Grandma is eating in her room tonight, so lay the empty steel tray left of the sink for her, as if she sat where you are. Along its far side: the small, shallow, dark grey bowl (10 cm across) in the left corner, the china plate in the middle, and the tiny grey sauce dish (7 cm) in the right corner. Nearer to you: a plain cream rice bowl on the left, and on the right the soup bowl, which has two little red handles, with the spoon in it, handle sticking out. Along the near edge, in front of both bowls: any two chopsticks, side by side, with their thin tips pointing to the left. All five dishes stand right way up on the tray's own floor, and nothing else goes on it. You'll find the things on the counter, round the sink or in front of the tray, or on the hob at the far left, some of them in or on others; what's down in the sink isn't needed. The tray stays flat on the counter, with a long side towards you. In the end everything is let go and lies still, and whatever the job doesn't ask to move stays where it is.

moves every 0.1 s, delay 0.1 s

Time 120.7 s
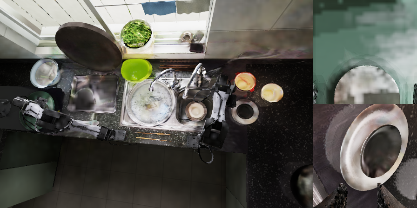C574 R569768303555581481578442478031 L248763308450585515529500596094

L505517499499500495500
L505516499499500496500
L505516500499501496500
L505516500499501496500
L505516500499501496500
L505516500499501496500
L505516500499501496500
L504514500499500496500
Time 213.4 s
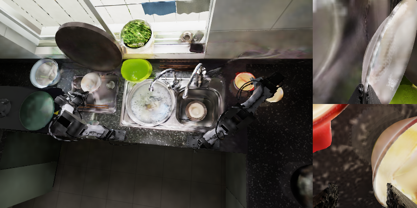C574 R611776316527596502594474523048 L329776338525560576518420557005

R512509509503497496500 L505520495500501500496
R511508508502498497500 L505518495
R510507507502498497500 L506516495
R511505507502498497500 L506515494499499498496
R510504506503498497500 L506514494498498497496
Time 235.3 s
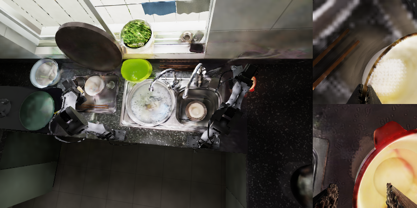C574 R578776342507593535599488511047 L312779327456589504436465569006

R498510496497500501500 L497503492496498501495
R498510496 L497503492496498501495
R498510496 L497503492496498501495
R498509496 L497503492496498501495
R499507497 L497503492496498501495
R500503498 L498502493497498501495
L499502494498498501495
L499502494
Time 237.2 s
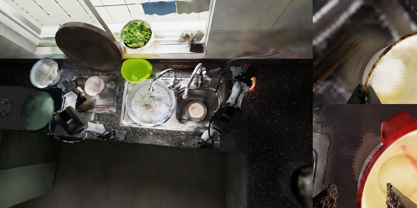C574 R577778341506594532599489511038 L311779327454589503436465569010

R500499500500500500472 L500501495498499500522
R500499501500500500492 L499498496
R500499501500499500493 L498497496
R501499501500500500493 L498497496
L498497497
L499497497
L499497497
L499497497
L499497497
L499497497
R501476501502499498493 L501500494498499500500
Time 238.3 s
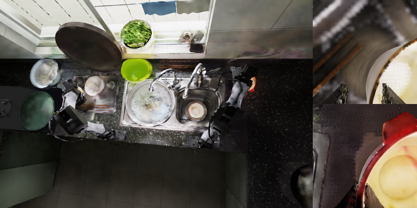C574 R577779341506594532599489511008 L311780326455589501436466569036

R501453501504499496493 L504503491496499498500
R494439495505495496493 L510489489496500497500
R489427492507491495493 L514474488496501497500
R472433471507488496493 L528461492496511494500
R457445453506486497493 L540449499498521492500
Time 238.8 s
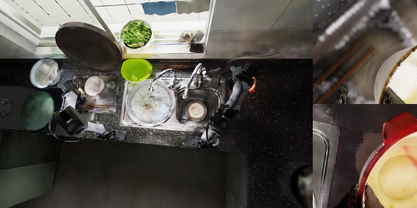C574 R574771338504596529599492513008 L314779322458591496435473571036

R446458441505484499493 L558453496497538489500
R440470436502482500493 L572464488494551485500
R440474440502480501493 L576475481493558485500
R441474443503479501493 L575483478492562486500
R439475445504477501493 L571487480493563487500
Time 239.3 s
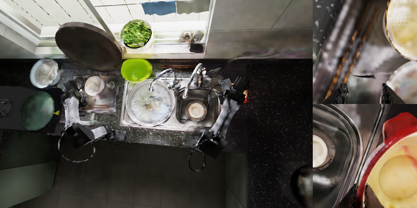C574 R555759315499596529595492529008 L333764317467594509471481594036

R437477445504475501493 L568486483495564488500
R434481447504472501493 L564483485497565490500
R434483449503470502493 L563481486500565491500
R440487455502473501493 L560478488503565492500
R448489459501476499493 L559473490505565492500
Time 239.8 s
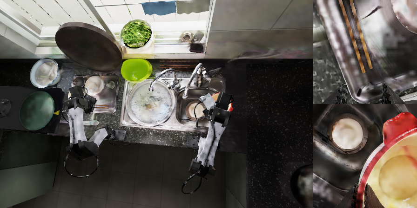C574 R531751295490595529581491557008 L353757309488597520541487590036

R455492467502478499493 L558472491507565492500
R461493473503481499493 L559470491510565492500
R465493482505483500493 L559471490512564492500
R466492489507483501493 L559471488513564491500
R460487498510483503493 L559470489514563491500
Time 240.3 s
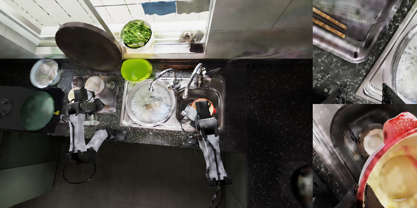C574 R511749284481595523554490584008 L369752304511597523591481537036

R454483505513482506493 L558470489515562490500
R444479506514478509493 L559470490517561489500
R437475506515476511493 L558471491517559489500
R424477500513468512493 L562469495521559488500
R414477495511463514493 L565466500523558487500
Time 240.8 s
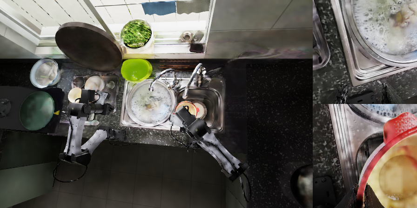C574 R492749278472595515518490598008 L387746301532593517590476465036

R408480493509461514493 L569465499523556485500
R405482491508461514493 L573464499523554483500
R405484491508463515493 L578468497522550482500
R408484491507466516493 L580470496521546481500
R419485496506475516493 L568484499516531483500
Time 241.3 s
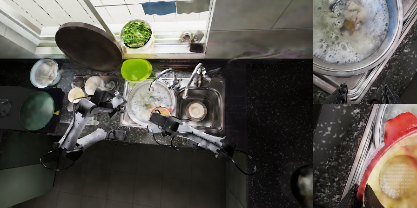C574 R462752272471596499470492595008 L409742299546588504545480413036

R429486500505483516493 L556496502511517485500
R447485502504490515493 L539500502507508487500
R459482502504493514493 L528505499503505491500
R478488499502495509493 L520498501503503492500
R493495496500496505493 L517492501503503492500
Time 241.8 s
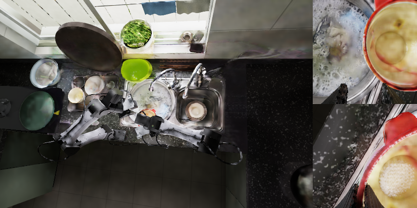C574 R446757271471595495456491589008 L422746298552585500527484405036

R495494497500496505493 L514490500503503492500
R495493497500496505493 L513490499502503492500
R495493497500496505493 L513491499502503493500
R495493497500496505493 L512491498502503493500
R495493497500497505493 L512491498502504493500
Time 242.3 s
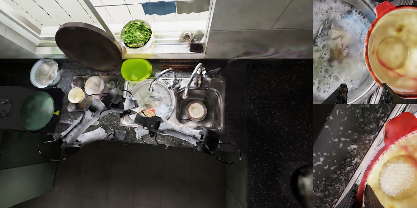C574 R445757271471596495455491589008 L423746299553585502527485405036

R495493497500497505493 L512491498502504493500
R495493498501497505493 L512491498502504493500
R495493498501497505493 L512491498502504493500
R495493498501497505493 L512491498502504493500
R495493498501497505493 L512491498502504493500
R495493498501497505493 L512491498501504493500
R495493498501498505493 L512491498502504493500
R495493499500498505493 L511492497501503494500
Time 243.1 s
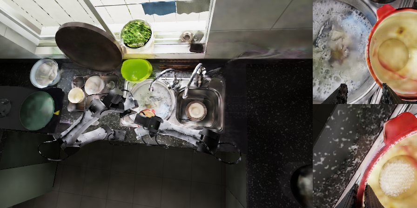C574 R445757271471596494454492588008 L423746299553585502527485405036

R495492500501499505493 L510492497501503494500
R495492500501499505493 L509492497500503494500
R495492501501499505493 L509493497500503494500
R495492501501499505493 L509493497500503494500
R495492501501500505493 L509493497500503494500
R495492501501500505493 L508493497500503494500
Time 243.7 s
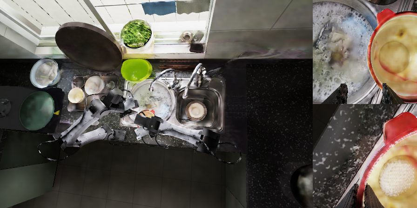C574 R445758270471596493453492588008 L424746299554584502526486405036

R495492501501500505493 L508493497500503495500
R495492501501500505493 L508493496500503495500
R495492501501500505493 L508493496500503494500
R495492501501500505493 L508493497500503494500
R496492501501500505493 L508493497500503495500
R497492501501500504493 L509492497500503494500
R498494501501500503493 L509492497500503494500
R498495501 L508492497500503494500
R498496501 L509492497500503494500
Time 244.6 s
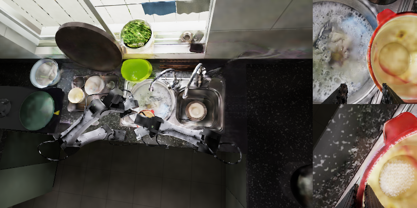C574 R445757270469595494453490588008 L424746299554584502526486405036

R498496501 L509492497500503494500
R498496501 L509492497500503494500
R499496501 L509492497500503494500
R499496501 L508492497500503494500
R499496500 L508493497500503495500
R499496500 L506494497500502496500
R499496501 L505495497500502497500
R499496501 L504495497500502497500
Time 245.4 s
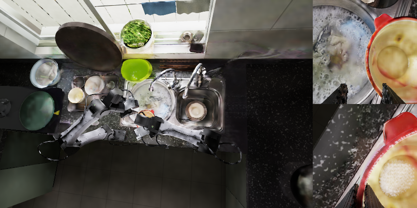C574 R445757270469595494453490588008 L425745299556583502525485404036

R499496501 L504495497500502497500
R499496501 L504495497500502497500
R499496501 L504495497500502497500
R499496500 L504495497500502497500
R499497500 L503496498
R499498501 L502496498
L501497499
L501497499
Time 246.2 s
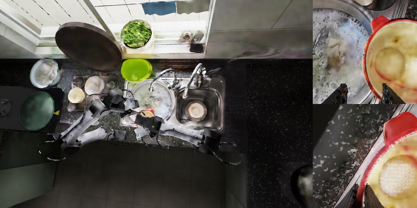C574 R445756270468594494453489587008 L426745298557582500524484404036

L501497500
L506501505504499499506
L511504509506498499506
L514509510505498499500
L513514511504497501500
L511517511503497502500
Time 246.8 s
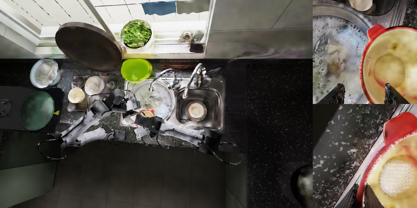C574 R444756270468594494453489587008 L430745298560580501521486403041

L510517509503497502500
L508516508502497502500
L507514507502497502500
L506513507502497502500
L505513507502497502500
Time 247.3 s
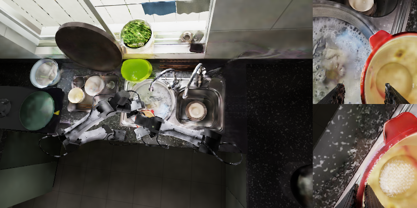C574 R444756270468594494453489587008 L434750299559581501521486403041

L504512507502497502500
L503512507502497502500
L501510504501497503500
L500509501500498503500
L499507502500498503500
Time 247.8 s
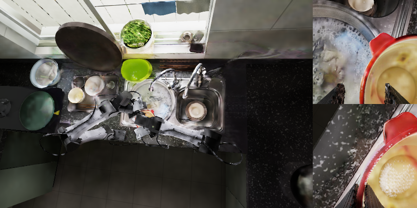C574 R444756270468594494453489587008 L435753299559581501521486403041

L498507503500497503500
L498507504500497503500
L497506504500498502500
L498506504501498502500
L497506504501498502500
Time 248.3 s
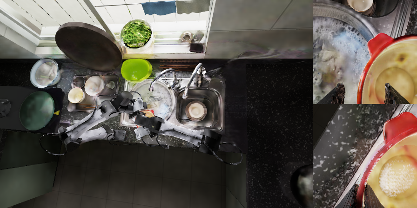C574 R444756270468594494453489587008 L436753298559581501521486403041

L498506504501498502500
L498505504501498502500
L498504504501498502500
L498504504501498502500
L498504504501498502500
L498504504501498502500
L498504504501498502500
L498504504501498502500
L498504504
L498503503
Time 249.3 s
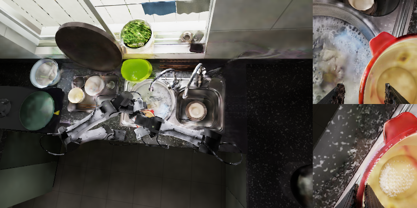C574 R444756270468594494453489587008 L435754299558581501521486403041

L499502502
hold
hold
L499501501500499501460
L499501501500499501460
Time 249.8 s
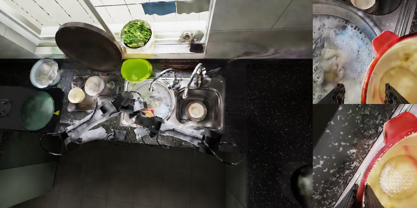C574 R444756270467594494453489587008 L435755299558582502522487403030

L499501500500499500482
R501501498 L498502499500501501490
R502501497 L498502498500502501491
R502501497 L498502498500502501491
R502501497 L498502498
R502501497 L498502498
R502501497 L498502498
R502501497 L498502498
R502501498 L498502498
R502501498 L498501498
R502501498 L498501498
R502501498 L498501498
R502501498 L498501498
R506506496498498496529 L498501498
R510510494497499494529 L498501498
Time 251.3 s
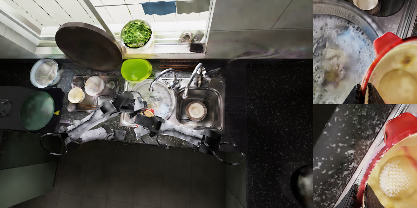C574 R444755271466594495454488588011 L435755300558582503524487404010

R519503494496500491521 L503496499499501498491
R529497496495503488500 L511485503500499493491
R537481502497508488500 L513482505501498491491
R543471508500512489500 L513482504501498491491
R562489513503521490500 L504471499499499491491
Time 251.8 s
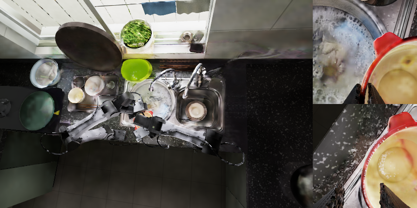C574 R445748269466594494448486584036 L433757298554584501521488403010

R580514519505529490500 L495459493498500492491
R589535517505532490500 L477466499497485495491
R586542516504532490500 L463473507498470497491
R569538512502526492500 L455481513499458496491
R558534508501520493500 L450493517499450498491
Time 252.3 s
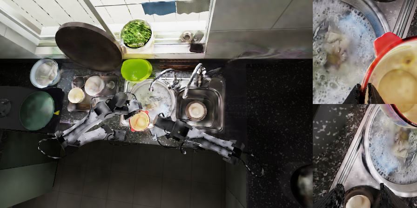C574 R470745273462592512466474591036 L425752298553584507532487406010

R542529506498516494500 L450498518498447498491
R531526504497514494500 L453497520500445497491
R519521505496511494500 L456493521502444495491
R513518504496509494500 L458492521504444494491
R511518504495509493500 L458491522505443494491
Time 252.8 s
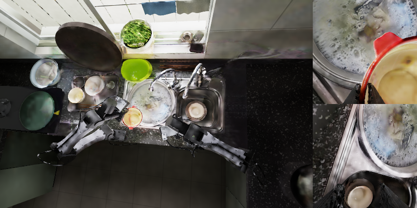C574 R480746274459589520476469592036 L405755300538587533577490437010

R511519502495509493500 L458490522507443494491
R511519502495509493500 L458488522508443494491
R511519502495509493500 L459487522510444493491
R511519502495509493500 L458483523512443493491
R511519502495509493500 L458479523513443492491
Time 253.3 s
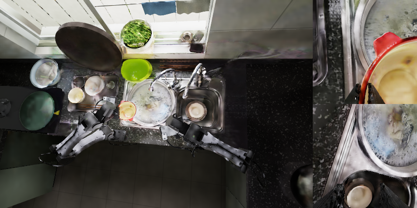C574 R480746275459589520476468592036 L391756303510587549599493491010

R511519502495509493500 L458478524514443492491
R511519502495509493500 L458476525515444493491
R510519502495509493500 L458476526516445494491
R510518502495509493500 L457477525517446495491
R509513502496507495500 L454480525517447497491
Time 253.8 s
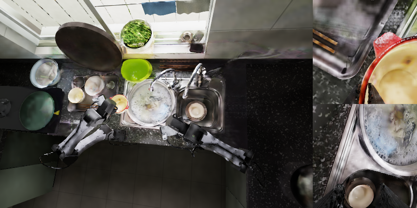C574 R480747275460590520477469592036 L377757306479586547587495548010

R508510502496507496500 L452482524517448499491
R507510501496506496500 L450483526517451500491
R507511500496505496500 L450484529519454501491
R507510500496505496500 L457491527519463502491
R506510499496505496500 L465497526518472504491
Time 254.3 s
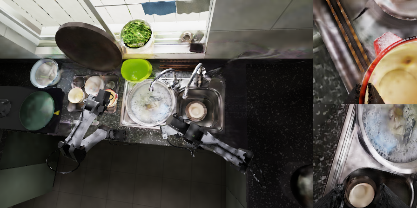C574 R481748275461590521479470593036 L361761310455585526547498588010

R506510499496505496500 L477500521515482505491
R506510499496505496500 L484504514512488505491
R506510499496505496500 L491500510511491503491
R506510499496505496500 L494495511511492501491
R506510499496505496500 L495491512512492501491
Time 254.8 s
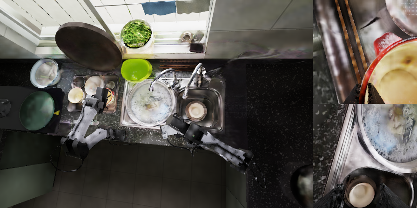C574 R481748275461590521479470593036 L357766312452585522535496593010

R506510499497504496500 L494490512511492501491
R504508500498503497500 L494490510511492502491
R503505501499502498500 L493490510510492502491
R501502501 L493490510510492502491
R501502501 L493490510510493502491
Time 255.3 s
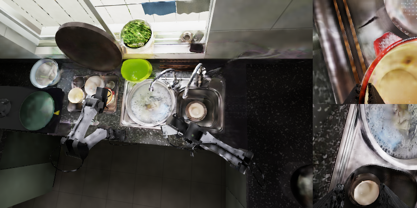C574 R482750275464591519481473594036 L357767313453585523535494594010

R501502501 L493490510510493503491
R501502501 L493489510510493503491
R501502501 L493489509510493503491
R501502501 L493489509510493503491
R501502501 L493490509510493503491
R501502500 L493490509510493503491
L493489509510493503491
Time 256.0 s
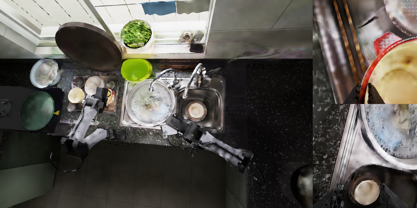C574 R482750275464591519482473595036 L357767313453585523535494594010

L493489510510493503491
L493489510510493503491
L493489510510493503491
L491491514513491503491
L488492518516490504491
L485495519517489505491
L482496518517488506491
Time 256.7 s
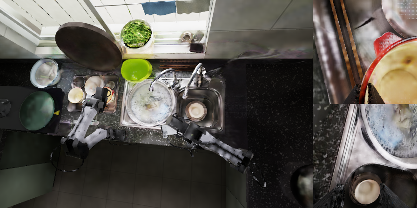C574 R482750275465592519482473595036 L357767314453584525533490594010

L485499516515489506491
L487502514513491505491
L490504512511492505491
L491505510510493504491
L491503510510493504491
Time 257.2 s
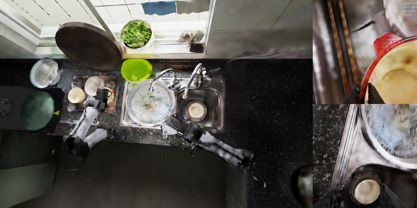C574 R482750275465592519482473595036 L355773316450583527529486595010

L491502510510493504491
L491500510509493504491
L491498510509494505491
L491496509509494505491
L491497506507494504491
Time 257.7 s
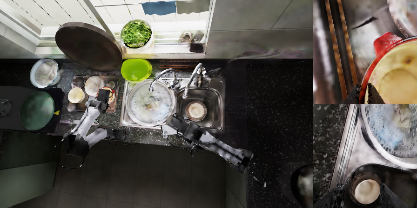C574 R482750275465592519482473595036 L355777316450582528528485595010

L495500501502498502491
L499503496497501500491
L499503496497501500491
L499503496
L499503496
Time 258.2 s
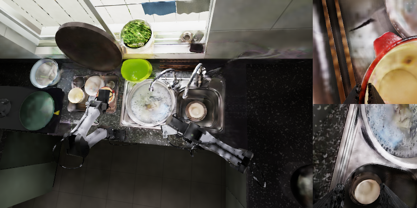C574 R482750275465592519482473595036 L355777317449581529529484594010

L499503496
L499503496
L499503496
L499503496
L499503496
L499502497
L499502497
L499502497
L500502497
L500502497
L500502497
L500502497
L500502497
L500502497
L500502497
L500506493496500500527
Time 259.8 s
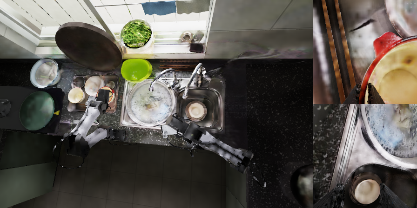C574 R482750275465592519482473595036 L355777317449581529529484594010

L501511489494501499527
L501500488496498500520
L501482492501495502500
L505469490501496504500
L509459489500498505500
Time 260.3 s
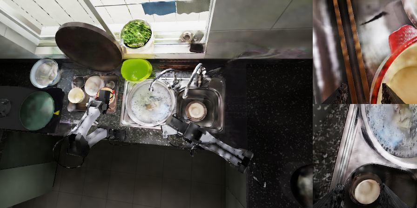C574 R482750275465592519482473595036 L355779313450584523527489596035

L504457484494500500500
L495460477487500495500
L480471476483499491500
L471482476481500489500
L468488479482502487500
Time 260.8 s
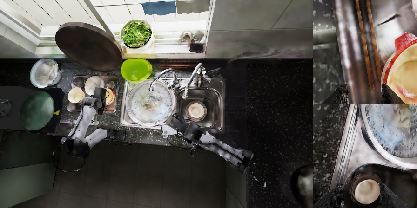C574 R482750275465592519482473595036 L354768307455589510522500598035

L469490483484504485500
L469489488489505483500
L468489490492506482500
L467489491497507482500
L465489492501507481500
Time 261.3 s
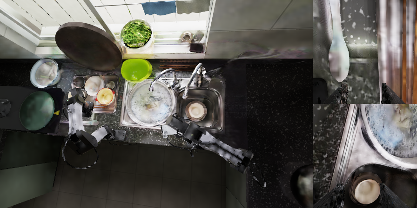C574 R482750275465592519482473595036 L339767297476596489513515598035

L459490490506507483500
L453490490509507485500
L444494488512506490500
L435497488514505495500
L450511493511505500500
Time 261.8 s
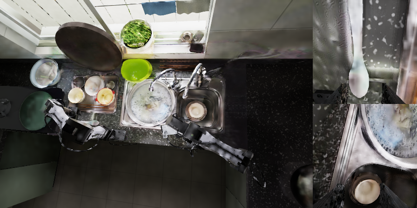C574 R482750275465592519482473595036 L320767288501600493509507599035

L465523500508505504500
L483522507505506505500
L493520506503505503500
L492510506502503503500
L490503506502503504500
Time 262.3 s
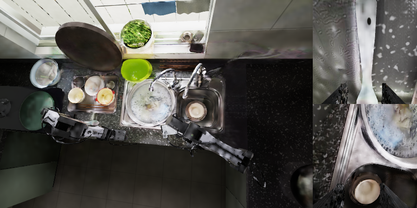C574 R482750275465592519482473595036 L313775285504600498510501599035

L490500506502502504500
L492499505501502504500
L493499505501502503500
L493499504501502503500
L494499504501502503500
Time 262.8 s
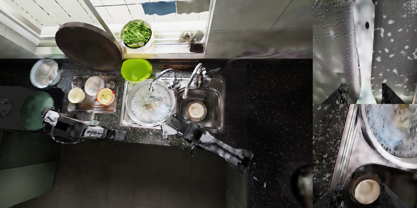C574 R482750275465592519482473595036 L312776286503600499511501599035

L494499504501502503500
L494499504501502503500
L494499504501502503500
L494499504501502503500
L494499504501501503500
L496499503
L497499502
L498499501
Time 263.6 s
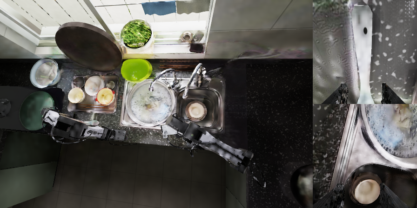C574 R482750275465592519482473595036 L311776286501600500511500599035

hold
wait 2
L499503501500497502505
L500507501501493503505
L503512501501492503500
L504513501501491504500
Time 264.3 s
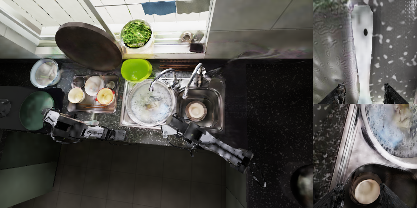C574 R482750275465592519482473595036 L312779286501600500508500600040

L501514501501494504500
L499514502501496503500
L496512503501498503500
L495511503501498503500
L497511502
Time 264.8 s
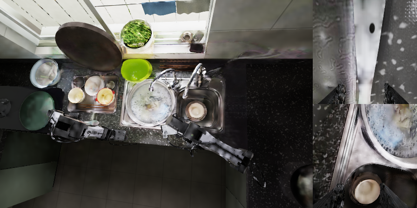C574 R482750275465592519482473595036 L314785285500600500505500600040

L498511502
L499510501499498500500
L499509501
L500508500499500499500
L502507499499501499500
